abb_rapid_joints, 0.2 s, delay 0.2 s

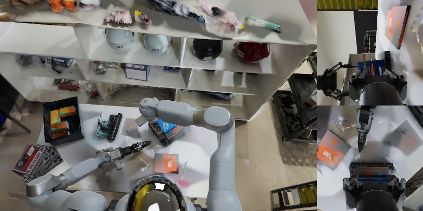R joints 30 87 -86 76 17 -30 -68, 495 27 143, 9 -10 -99, 79 62 0, 86. L joints 52 -34 35 -88 58 -17 -35, 416 60 87, 44 -89 -10, -2 10 -99, 30. Camera -7 -1 1294, 50 1 -87, 5 -100 1
T_ROB_R: MoveAbsJ [29.7,87.0,-86.3,76.1,16.6,-29.7,-68.3], vmax, fine, tool0;
T_ROB_R: g_MoveTo 86.5;
T_ROB_L: MoveAbsJ [52.4,-33.8,35.0,-88.0,57.7,-16.5,-35.1], vmax, fine, tool0;
T_ROB_L: g_MoveTo 30.1;

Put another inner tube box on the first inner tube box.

T_ROB_R: g_MoveTo 85.1;
T_ROB_L: MoveAbsJ [54.2,-36.9,33.5,-85.7,54.8,-11.6,-37.1], vmax, fine, tool0;
T_ROB_L: g_MoveTo 30.9;
